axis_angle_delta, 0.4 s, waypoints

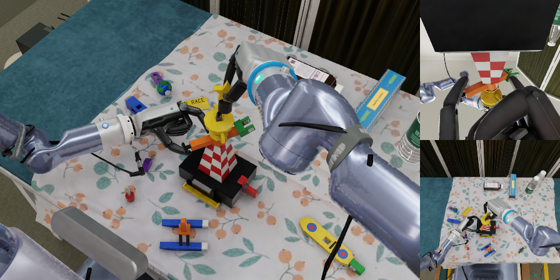R 420 -5 277, -32 63 -71, 90 44 -1, 10, tips -35 79 126, -35 113 132, -33 84 80, -50 84 71, -68 90 65. L 417 54 96, -4 -97 23, 100 -4 2, 56, tips 47 52 130, 50 128 138, 39 83 80, 54 84 68, 70 91 59. Camera 9 -247 822, 48 32 -82, 55 -83 0

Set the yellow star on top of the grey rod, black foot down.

right position: -0.5 1.0 -0.1; rotation: 0.00 -0.01 1.00 1.5; gripper: 0.0; thumb: 0.0 0.0 0.0; index: 0.0 0.0 0.0; ring: 0.0 0.0 0.0
left position: 0.2 -0.8 -0.2; rotation: -0.91 0.30 0.29 1.7; gripper: 6.3; thumb: 0.0 0.0 0.0; index: 0.0 0.0 0.0; middle: 0.0 0.0 0.0
